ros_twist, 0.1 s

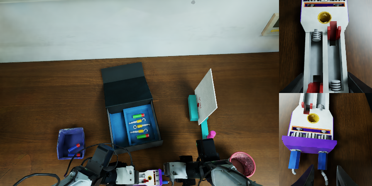R 204 -112 30, 10 70 -70, 99 2 16, 26. L 185 39 20, -2 -64 -77, -100 0 2, 44. Camera 60 -7 941, 47 0 -88, -3 -100 -1

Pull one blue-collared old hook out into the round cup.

right_twist: {linear: {x: 0.001, y: 0.015, z: -0.013}, angular: {x: 0.01, y: 0.03, z: -0.03}}
right_gripper: {position: 0.025}
left_twist: {linear: {x: 0.000, y: 0.000, z: 0.000}, angular: {x: 0.00, y: 0.00, z: 0.00}}
left_gripper: {position: 0.030}
